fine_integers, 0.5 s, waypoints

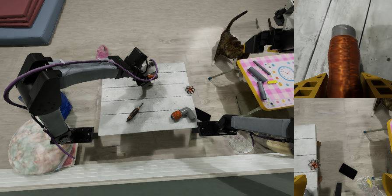R 275 -444 309, 48 -1 -88, -1 -100 1, 93. L 301 -17 64, 21 -53 -82, -95 -31 -4, 39. Camera -24 14 615, 34 -4 -94, -5 -100 2
27499,-44429,30936,30345,-196,7702,9300,30074,-1684,6397,22033,-16112,7201,3862

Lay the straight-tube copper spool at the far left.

27495,-44420,30950,30346,-196,7710,9300,32081,12307,10928,27558,-6746,10326,0
